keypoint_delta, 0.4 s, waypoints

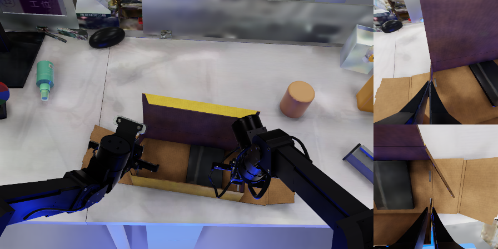R 198 808 328, 2 99 15, 99 0 -14, 7. L -70 792 411, 29 55 78, 94 1 -35, 2. Camera 857, 6 86 51, 100 -7 0

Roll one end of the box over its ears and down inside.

R525467493468498510523501502 L500500500496500502504500498
